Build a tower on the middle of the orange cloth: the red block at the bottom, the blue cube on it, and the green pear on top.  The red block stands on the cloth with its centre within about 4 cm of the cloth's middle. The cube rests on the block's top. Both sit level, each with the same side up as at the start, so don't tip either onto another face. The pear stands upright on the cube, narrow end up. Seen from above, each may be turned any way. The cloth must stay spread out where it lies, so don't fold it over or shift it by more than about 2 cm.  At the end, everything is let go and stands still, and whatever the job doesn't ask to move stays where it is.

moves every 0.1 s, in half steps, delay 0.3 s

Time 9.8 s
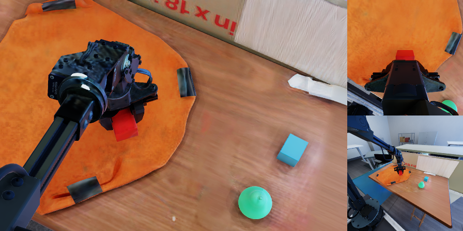C568 R477678321499600499405499468029

R469510515
R471514516
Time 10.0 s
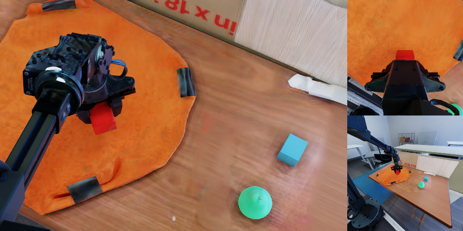C568 R470678324499600499405499467029

R471514516504502500490
R477510512
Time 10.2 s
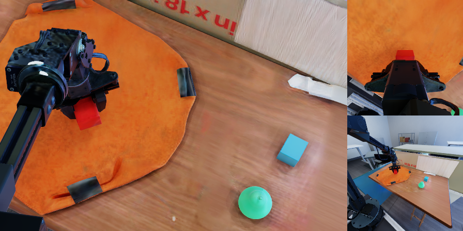C568 R466679325499600499406499467029

R487512509
R493514507
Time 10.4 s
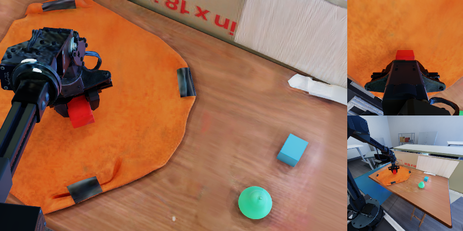C568 R464680326499600499406499467029

R496514504
R496514504
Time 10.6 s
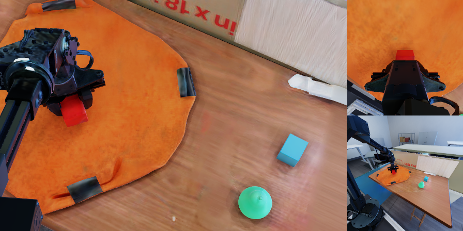C568 R462682327499600500406499467029

R496510502
R498510502
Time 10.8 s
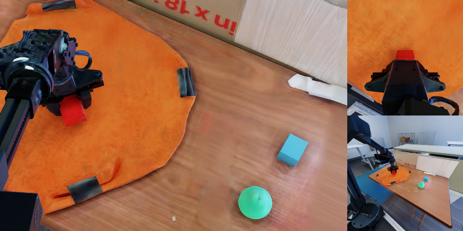C568 R461683328499600500406499467029

R500512500
R500512500
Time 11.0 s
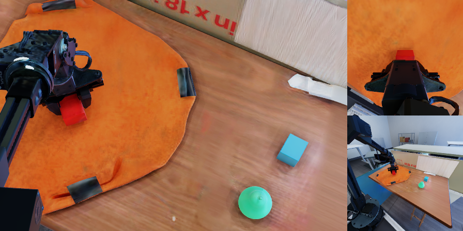C568 R461684328499600501406500467029

R500506498
hold
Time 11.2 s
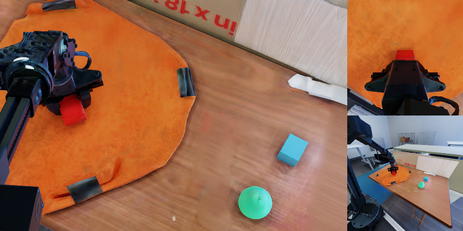C568 R461685328499600501406500467029

hold
hold
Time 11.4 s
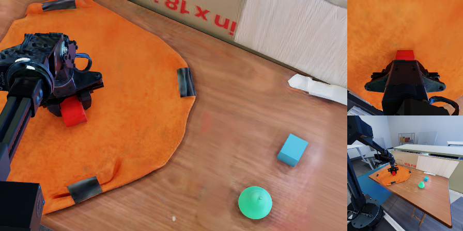C568 R461686328499600501406500467029

R500502500
R500504500
R500502500500500500514
R500502500500500500509
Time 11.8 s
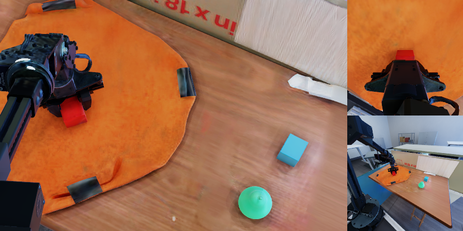C568 R461686328499600501406500467029

R500502500500500500506
hold
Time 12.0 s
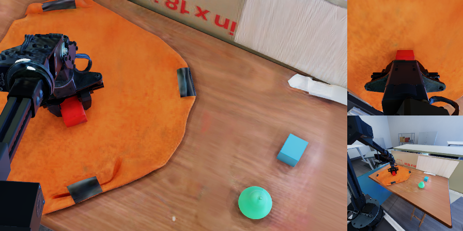C568 R461686328499600501406500467030

hold
hold
